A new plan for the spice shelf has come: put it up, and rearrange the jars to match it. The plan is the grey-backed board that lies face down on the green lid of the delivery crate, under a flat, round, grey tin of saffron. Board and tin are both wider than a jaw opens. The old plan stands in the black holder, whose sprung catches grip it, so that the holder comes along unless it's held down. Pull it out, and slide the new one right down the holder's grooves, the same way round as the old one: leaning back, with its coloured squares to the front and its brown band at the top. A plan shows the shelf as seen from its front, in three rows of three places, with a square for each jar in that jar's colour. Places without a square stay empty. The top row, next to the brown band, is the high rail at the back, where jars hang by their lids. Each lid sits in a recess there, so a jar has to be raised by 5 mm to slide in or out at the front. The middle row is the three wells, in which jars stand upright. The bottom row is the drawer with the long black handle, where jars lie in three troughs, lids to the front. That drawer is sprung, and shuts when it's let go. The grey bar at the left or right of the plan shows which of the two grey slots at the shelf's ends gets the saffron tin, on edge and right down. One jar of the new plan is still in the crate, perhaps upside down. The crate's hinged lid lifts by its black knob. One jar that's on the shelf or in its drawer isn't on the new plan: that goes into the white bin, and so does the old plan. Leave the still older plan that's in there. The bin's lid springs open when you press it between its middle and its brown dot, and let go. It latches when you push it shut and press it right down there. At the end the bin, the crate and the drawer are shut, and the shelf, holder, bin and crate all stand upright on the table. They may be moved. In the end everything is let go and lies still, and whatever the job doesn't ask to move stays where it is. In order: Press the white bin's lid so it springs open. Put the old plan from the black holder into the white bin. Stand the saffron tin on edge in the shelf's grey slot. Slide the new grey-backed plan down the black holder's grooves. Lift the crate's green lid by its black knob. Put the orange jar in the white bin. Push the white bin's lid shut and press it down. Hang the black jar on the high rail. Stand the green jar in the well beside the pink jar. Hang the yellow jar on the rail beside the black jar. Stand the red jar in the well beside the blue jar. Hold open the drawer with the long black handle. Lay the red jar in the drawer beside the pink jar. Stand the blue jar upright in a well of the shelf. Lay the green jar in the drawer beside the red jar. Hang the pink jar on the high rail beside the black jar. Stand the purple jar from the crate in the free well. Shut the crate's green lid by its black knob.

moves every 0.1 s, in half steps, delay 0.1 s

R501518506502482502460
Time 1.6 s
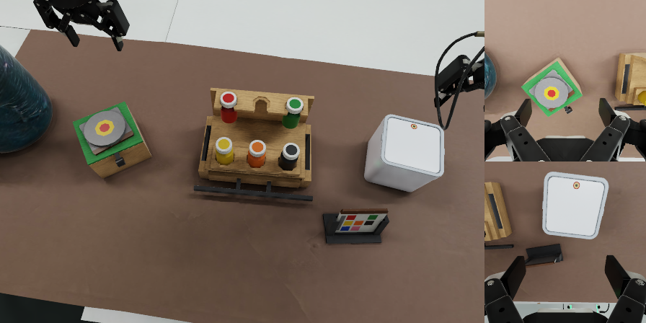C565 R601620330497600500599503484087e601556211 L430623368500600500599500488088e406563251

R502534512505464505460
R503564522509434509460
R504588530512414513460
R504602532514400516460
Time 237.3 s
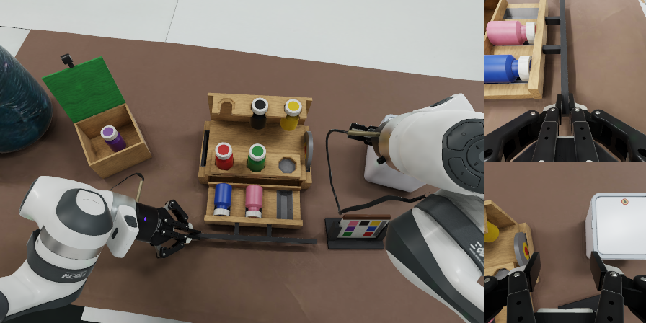C565 R569639327514583554596501473058e600554186 L477689287574567494493500400012e398555223

L494498503
hold
hold
L501498496
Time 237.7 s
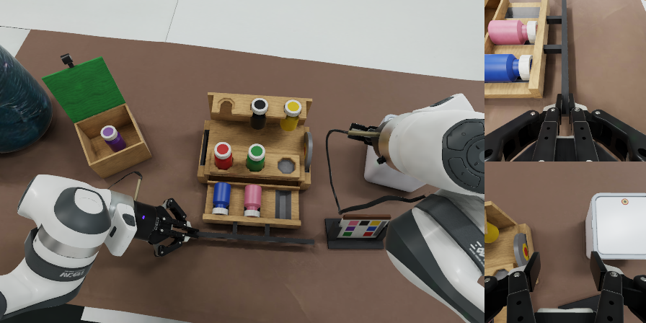C565 R569639327514583554596501473058e600554186 L476689288574567495493501400012e398555223

L501498496
R473510497504498499500 L501498496
R445518493506496499500 L501498496
R408532492510492499500 L501498496
R382544491514490496500 L501498496
R368554493516488498500 L501498496
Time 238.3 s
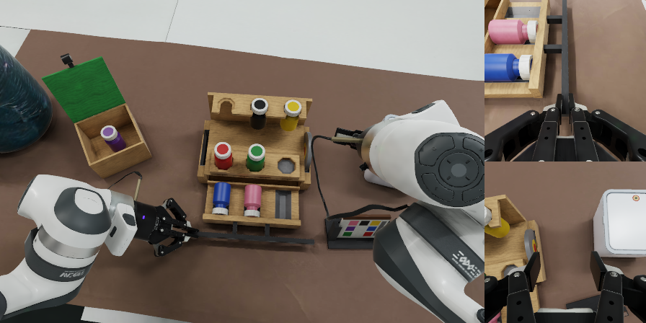C565 R561640325514581557597501475058e598554187 L476689288574567495493500400012e398555223

R362558496516488498500 L501498496
R363558500516488500500 L501498496
R361554504516488500500
R358552507514488500500
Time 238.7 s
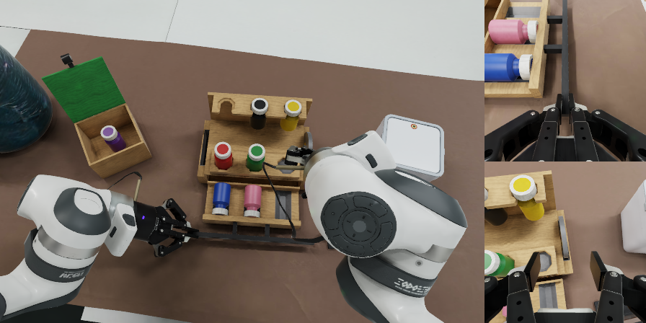C565 R540648322513576564598500480058e594554193 L476689288574567495493500400012e398555223

R358552507514488500500
R356552507514488500500
R353554505514488500500
R349556504514488498500
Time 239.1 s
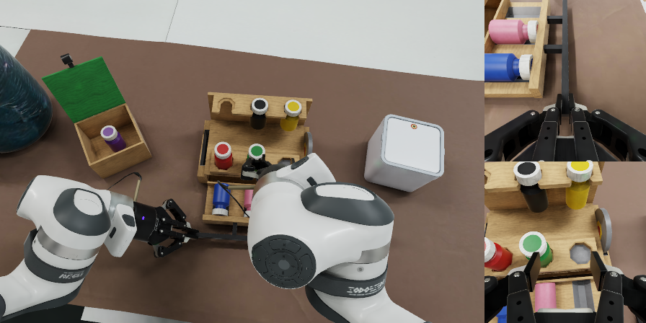C565 R519655321510570571599501486058e589556204 L475689288574567495493500400012e398555223

R347556502514488498500
R361552502512490498500
R377548504510490499500
R418536507506494499500
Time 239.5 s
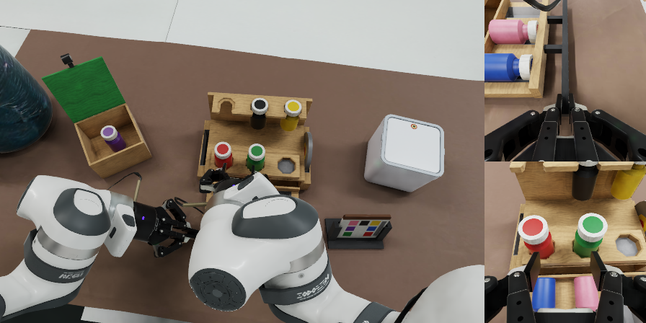C565 R499661319507565576600500490058e582560215 L475689288574567495493500400012e398555223

R453524510504496501500
R477514511
R489506508
R493504505
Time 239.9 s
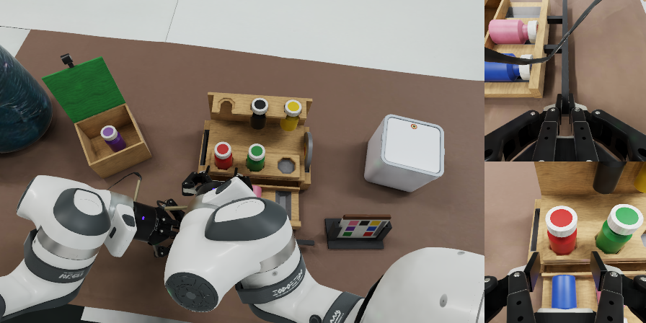C565 R492664320506564576600501491058e578564221 L475689288574567495493500400012e398555223

R494506503
R494508503
R496508501
R496508499
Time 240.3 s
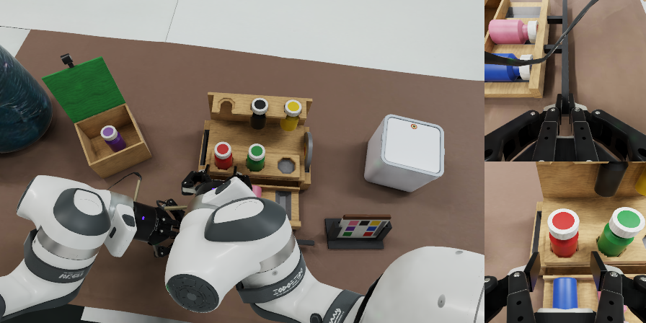C565 R491664320506563577600501492058e578564222 L475689288574567495493500400012e398555223

R496504499
hold
hold
hold
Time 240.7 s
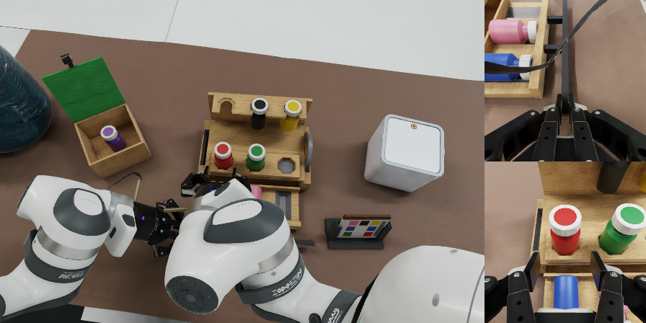C565 R491665320505563577600501492058e578564222 L475689288574567495493500400012e398555223

hold
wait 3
R502512512
R503522526
R503534538
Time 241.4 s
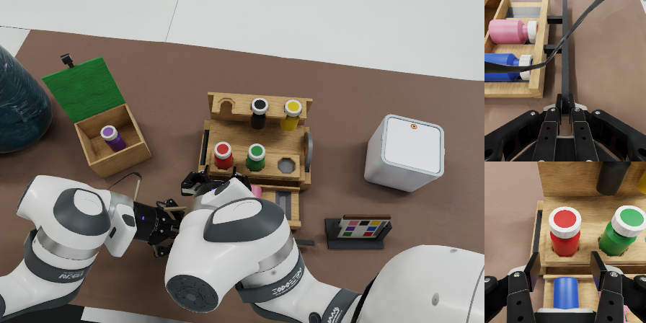C565 R492665321506563578600501492058e577565223 L475689288574567495493500400012e398555223

R500542546
R496546549
R494546549
R493532535
